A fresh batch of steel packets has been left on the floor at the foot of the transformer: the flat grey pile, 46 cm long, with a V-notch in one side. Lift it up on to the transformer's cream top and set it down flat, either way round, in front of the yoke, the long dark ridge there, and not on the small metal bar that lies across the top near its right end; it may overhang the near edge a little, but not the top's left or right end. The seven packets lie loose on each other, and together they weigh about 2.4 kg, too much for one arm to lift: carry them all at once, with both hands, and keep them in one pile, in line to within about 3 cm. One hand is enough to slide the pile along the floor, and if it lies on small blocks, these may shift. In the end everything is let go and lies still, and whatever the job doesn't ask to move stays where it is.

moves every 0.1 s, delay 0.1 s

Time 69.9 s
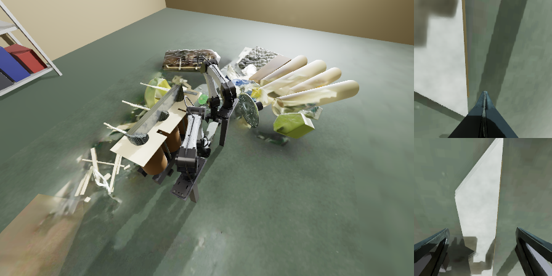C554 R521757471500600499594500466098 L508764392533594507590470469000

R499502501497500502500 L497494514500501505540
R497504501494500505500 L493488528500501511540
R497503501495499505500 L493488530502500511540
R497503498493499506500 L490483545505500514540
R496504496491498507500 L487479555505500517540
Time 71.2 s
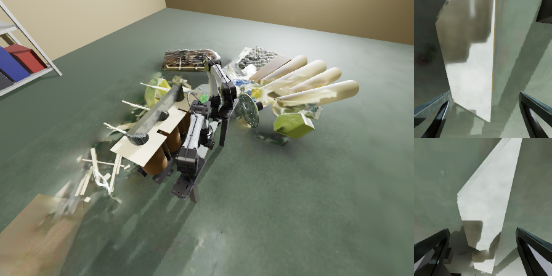C554 R520761472491599486594503466098 L504760411507600502594494466098

R497500496495499505500 L491502516502498509500
R496500496496499505500 L490504510500498509500
R497500496496499505500 L490504509500498508500
R498500495495500505500 L491503511501498508500
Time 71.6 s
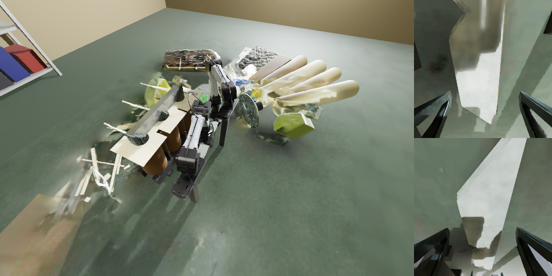C554 R520761472489598483594504467098 L503760416501600503594500465098

R498500495495500505500 L491502512502498508500
R497499497497500504500 L493501509502498506500
R497499496497499504500 L493500505501498505500
R498498495497500503500 L493500502501497504500
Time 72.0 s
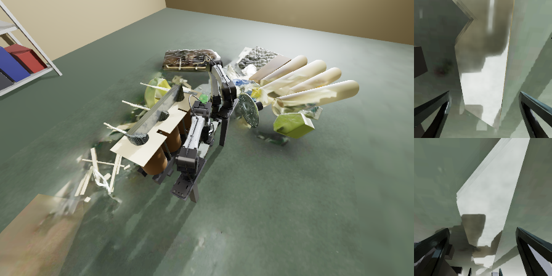C554 R520761472488597481594505467098 L502761419498600503594503465098

R498498495498500503500 L494500502501497504500
R498498495498500503500 L494500502501497504500
R498499496498500503500 L494500501501498504500
R498499497498500503500 L494500502501498504500
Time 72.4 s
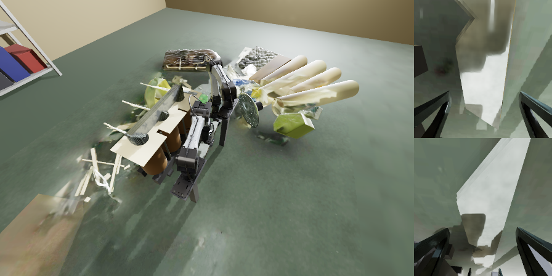C554 R519761472488597481594505467098 L502761418497600503594504466098

R498499497498500503500 L494500501501498504500
R498498496498500503500 L494500501501498504500
R498498495498500503500 L494500501500498503500
R498498496498500503500 L495500501500498503500
R498499497498500503500 L495500502501498503500
R498499497498500503500 L495500503501498503500
R498498496498500503500 L495501502501498503500
R498498495498500503500 L495500502501498503500
R498498496498500503500 L495501502501498503500
R498498497498500503500 L495500502501498503500
R498499497498500503500 L495500502501498503500
R498499497498500503500 L495500502501498503500
R498498496498500503500 L495500501501498503500
R498498495498500503500 L495500502501498503500
R498498496498500503500 L495500501501498503500
R498499497498500503500 L495501501501498503500
